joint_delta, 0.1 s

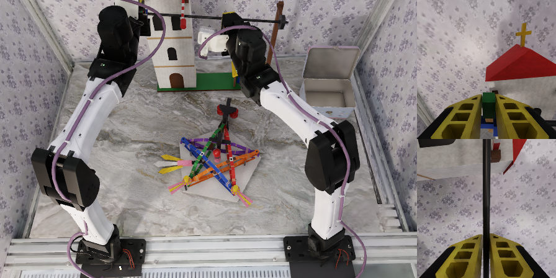R joints 29 111 99 15 14 -85, 550 -45 377, 96 26 4, -2 -9 100, 6. L joints -18 101 102 0 -17 6, 542 200 442, 100 1 1, 1 -99 -10, 13. Camera -152 2 953, 49 1 -87, -1 -100 -2

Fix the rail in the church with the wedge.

R500500500500500500494 L500505491484500498487
